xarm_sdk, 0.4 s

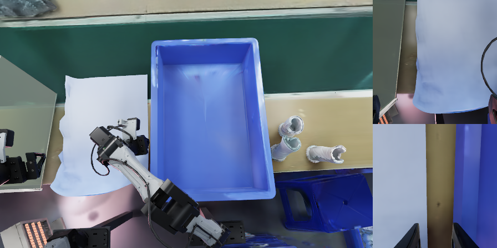R 346 10 66, 35 -29 -89, 2 -95 32, 29. L 270 294 315, 46 -1 -89, 2 -100 2, 98. Camera 179 -148 965, 25 -1 -97, -5 -100 0
right.set_servo_cartesian([345.7, 9.8, 66.1, 160.2, -18.9, 7.8])
right.set_gripper_position(255)
left.set_servo_cartesian([270.1, 293.8, 314.7, 178.9, -27.5, 1.6])
left.set_gripper_position(850)

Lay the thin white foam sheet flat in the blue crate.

right.set_servo_cartesian([340.6, 4.6, 58.2, 158.6, -18.8, 8.3])
right.set_gripper_position(260)
left.set_servo_cartesian([270.1, 293.8, 314.8, 178.9, -27.6, 1.6])
